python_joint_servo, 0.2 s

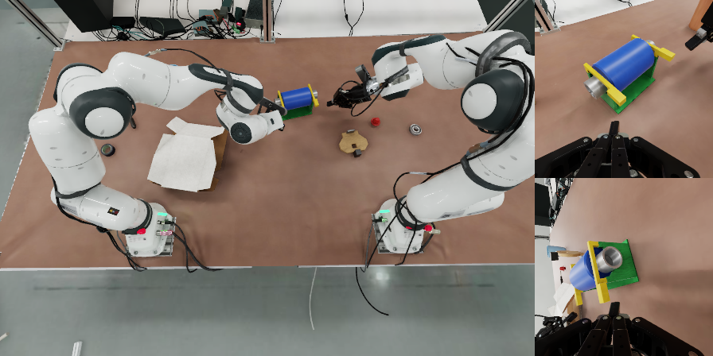R joints 6 14 8 -136 83 136 -48, 487 -263 115, 12 76 -64, -9 -64 -77, 1. L joints -22 30 -34 -118 105 153 -110, 413 -24 113, 58 -35 -73, -53 -85 -1, 0. Camera -151 9 1051, 30 1 -95, -1 -100 -1
right.servo_j([0.099, 0.239, 0.139, -2.371, 1.448, 2.374, -0.843])
right.gripper.move(0.001)
left.servo_j([-0.387, 0.520, -0.586, -2.057, 1.836, 2.676, -1.915])
left.gripper.move(0.000)

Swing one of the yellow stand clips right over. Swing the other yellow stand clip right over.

left.servo_j([-0.398, 0.525, -0.579, -2.045, 1.860, 2.668, -1.942])
